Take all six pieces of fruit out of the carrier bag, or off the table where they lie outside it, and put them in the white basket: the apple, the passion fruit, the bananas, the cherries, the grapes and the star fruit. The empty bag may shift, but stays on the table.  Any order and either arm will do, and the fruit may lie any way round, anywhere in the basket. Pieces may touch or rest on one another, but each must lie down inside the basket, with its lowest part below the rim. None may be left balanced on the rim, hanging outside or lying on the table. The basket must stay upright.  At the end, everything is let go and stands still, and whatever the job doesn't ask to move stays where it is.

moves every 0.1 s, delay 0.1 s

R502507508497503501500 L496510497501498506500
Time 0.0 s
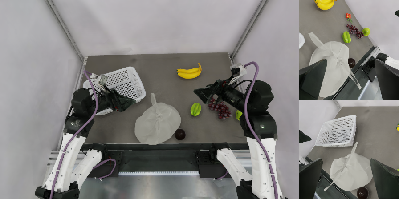C560 R549643347438516577573546550087 L474660346579515559554438443087

R503513517494506503500 L493520494502497512500
R505522527491511504500 L488531490503496519500
R506525536489514505500 L486539488504497524500
R507524540490516506500 L484544487505497527500
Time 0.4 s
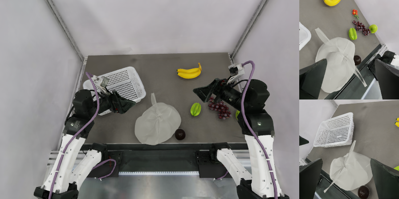C560 R550648351441521578575551543087 L472665345576523561562444445087

R508521541491517506500 L482547488505498529500
R509519541492518507500 L480547488505498530500
R509517540493518506500 L479548490504499531500
R508517540494518506500 L478547490505499531500
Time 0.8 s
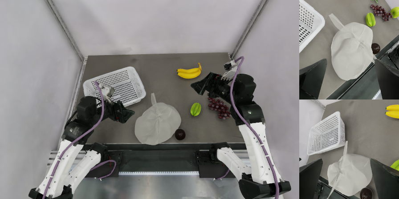C560 R552659362452531582577559523087 L469677340568538563573463443087

R508517541494518506500 L478545490506500530500
R508517541494518506500 L477544491506501530500
R509517541493519505500 L476542492506501530500
R508515540494519505500 L480528497506500522500
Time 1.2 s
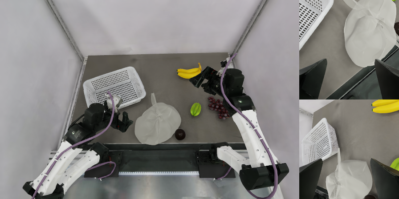C560 R554669373464541584577564502087 L465690335558554561578486439087

R508516540494519504500 L485515500505499514500
R508514540495519504500 L489504504504497507500
R509510541496519503500 L493499504503498503500
R508506542497519503500 L496499503502499502500
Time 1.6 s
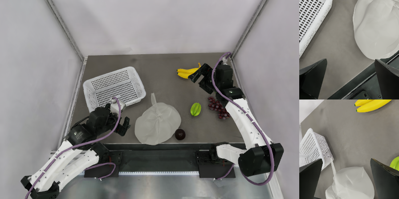C560 R556681383477553582575563479087 L461696334550560563578499438087

R508502544498520502500 L497499502
R508501544499520501500 L498499501
R508503544499520500500
R509505543498520500500
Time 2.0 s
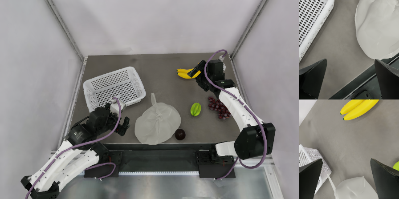C560 R558689394491562578570560460087 L461696334549560563579501438087

R509507543498520499500
R509509542497521498500
R509512539496521497500
R510514537495521496500
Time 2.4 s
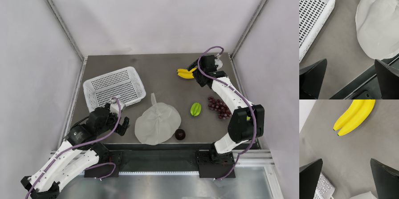C560 R559696406505567574562556445087 L460696335549559564579501438087

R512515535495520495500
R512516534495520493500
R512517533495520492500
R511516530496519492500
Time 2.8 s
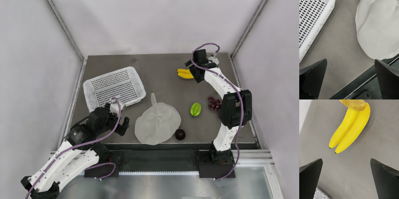C560 R561705418520572566554549431087 L460696335549559564579501438087

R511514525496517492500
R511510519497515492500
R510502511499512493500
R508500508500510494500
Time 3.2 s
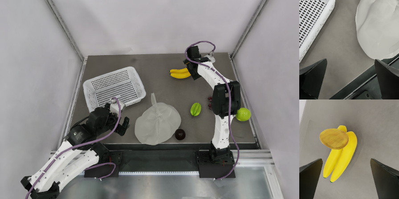C560 R563712427532574559546542422087 L460696335549559564579501438087

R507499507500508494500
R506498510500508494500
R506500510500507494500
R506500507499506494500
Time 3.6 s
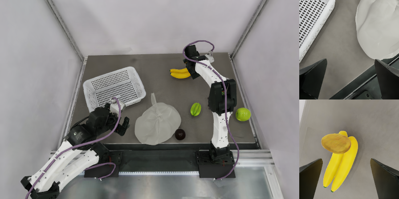C560 R564714429538573556543540419087 L460696335549559564579501438087

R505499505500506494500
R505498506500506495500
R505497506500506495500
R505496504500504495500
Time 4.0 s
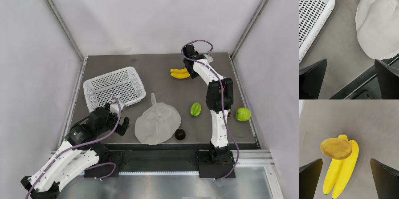C560 R564716431542573554541538417087 L460696335549559564579501438087

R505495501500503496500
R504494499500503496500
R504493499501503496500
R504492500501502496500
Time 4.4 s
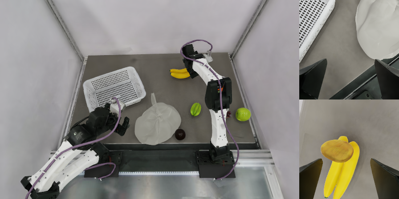C560 R564717432543573553540537416087 L460696335549559564579501438087

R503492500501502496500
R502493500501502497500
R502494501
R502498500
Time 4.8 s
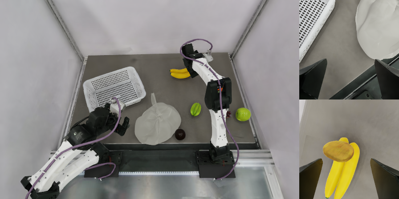C560 R565715432546572553539537416087 L460696335549559564579501438087

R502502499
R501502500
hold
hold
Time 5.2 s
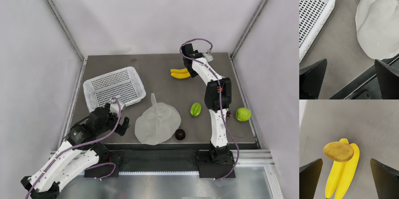C560 R565715432547571552539537415087 L460696335549559564579501438087

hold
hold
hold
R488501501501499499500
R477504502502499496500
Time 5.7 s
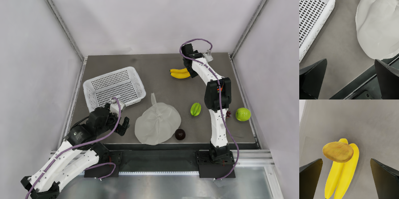C560 R565715432547571552539536415087 L460696335549559564579501438087

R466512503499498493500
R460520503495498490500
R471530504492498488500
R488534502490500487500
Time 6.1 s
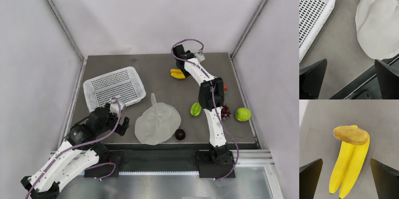C560 R554718435549568554544535417087 L460696335549559564579501438087

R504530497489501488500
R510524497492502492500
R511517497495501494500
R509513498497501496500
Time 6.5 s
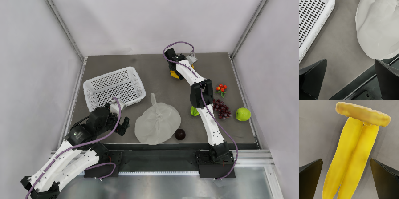C560 R550728436553568550547525415087 L460696335549559564579501438087

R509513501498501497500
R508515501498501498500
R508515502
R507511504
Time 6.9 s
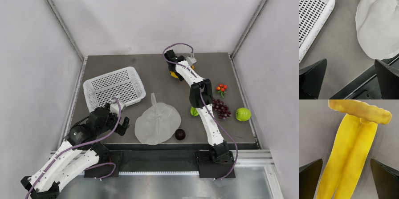C560 R550731436555568548547522415087 L460696335549559564579501438087

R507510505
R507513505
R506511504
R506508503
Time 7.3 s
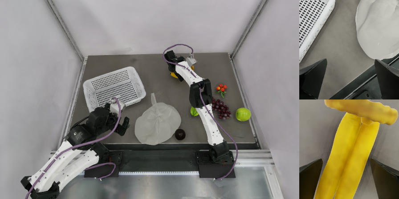C560 R550734437555568548547522415087 L460696335549559564579501438087

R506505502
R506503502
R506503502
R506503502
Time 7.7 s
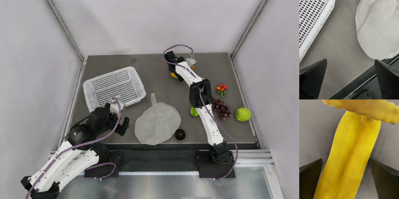C560 R550734437555568548547522415087 L460696335549559564579501438087

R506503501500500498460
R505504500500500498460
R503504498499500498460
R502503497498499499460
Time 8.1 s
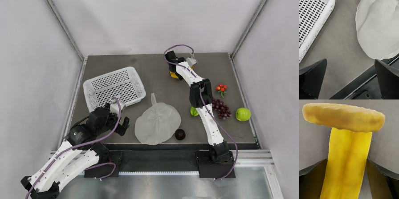C560 R552735438556567549546524415069 L460696335549559564579501438087

R501502497498499499460
R501502497498499499460
R501501497499500500460
R501501497
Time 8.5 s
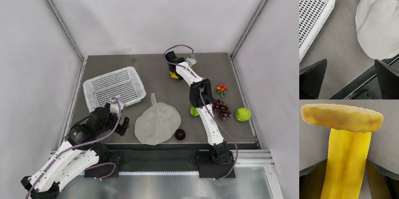C560 R552735438556567549547523415067 L460696335549559564579501438087

R501501497
R501501497
R501501497
R500501497
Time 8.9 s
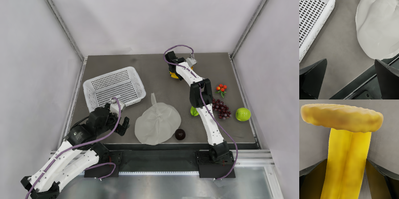C560 R552735438556567549547523415067 L460696335549559564579501438087

R500501497
hold
hold
hold
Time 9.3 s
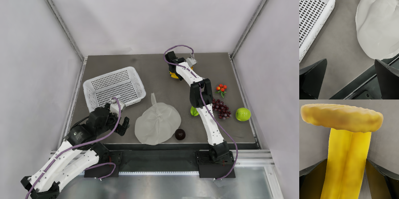C560 R552735438556567549547524415067 L460696335549559564579501438087

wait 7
R501491497498498500490
R502482495498497500490
R497470492497489502490
R491459491497482504490
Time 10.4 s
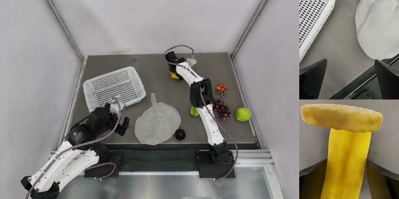C560 R552735437556567548547522415067 L460696335549559564579501438087

R479449494499476507490
R467441503504473510490
R456436511509473511490
R450437512511473511490
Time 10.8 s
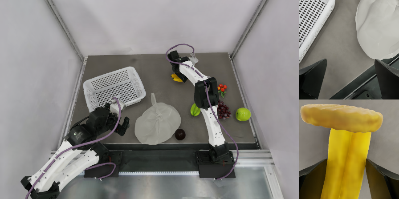C560 R551729428546575547561511422067 L460696335549559564579501438087

R446441511512474510490
R442446507512474510490
R440448506512474510490
R441447507513475510490
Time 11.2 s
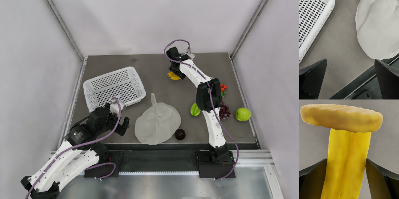C560 R541720425531578554575515436067 L460696335549559564579501438087

R441445508514477510490
R440444507515477510490
R439443507516478510490
R450445512516483510490
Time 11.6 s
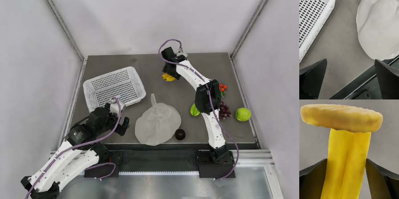C560 R529717421517580557586516451067 L460696335549559564579501438087

R450442513517483511490
R447439513518483512490
R455442515518486511490
R447440512518484512490
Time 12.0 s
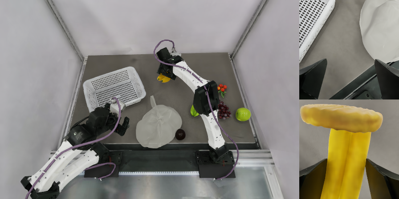C560 R520714418508581558591517463067 L460696335549559564579501438087

R456442515518487512490
R451440513518486512490
R446442510518484512490
R452444512518486512490
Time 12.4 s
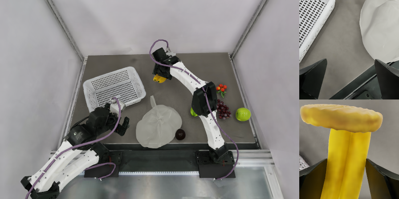C560 R512711416500580560594520473067 L460696335549559564579501438087

R446447508517484512490
R443450507517483512490
R437449506518481513490
R445452509517484512490
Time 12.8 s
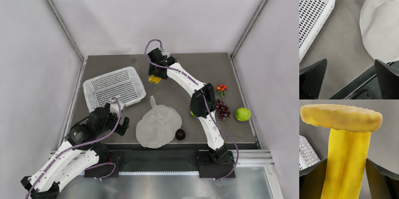C560 R503707413491578561596523485067 L460696335549559564579501438087

R443458507516483512490
R441462507516483512490
R436466506516481512490
R429472503516479511490
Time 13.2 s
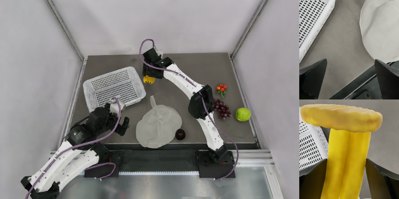C560 R493703410481575563597526499067 L460696335549559564579501438087

R426476501516478511490
R427478500517478512490
R429478500517478512490
R430478501518478513490
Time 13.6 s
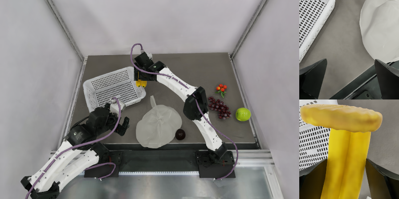C560 R479705406469573560595527516067 L460696335549559564579501438087

R430481502517478513490
R430484501517478514490
R429488499517478514490
R430493496517477513490
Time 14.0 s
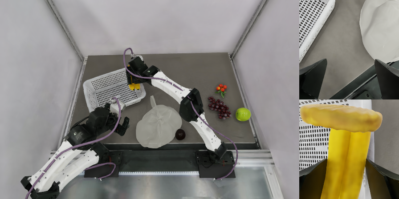C560 R467708403457569558590527533067 L460696335549559564579501438087

R430492496517477514490
R432492498518478514490
R434492499518478515490
R435491501519478516490
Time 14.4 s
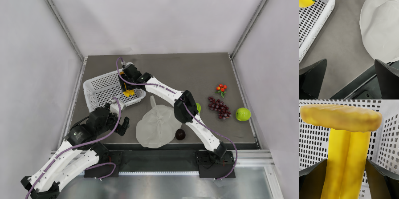C560 R455719398448568552583526550067 L460696335549559564579501438087

R436487501520478518490
R445475505518482518490
R449474505518483518490
R452473506517484517490
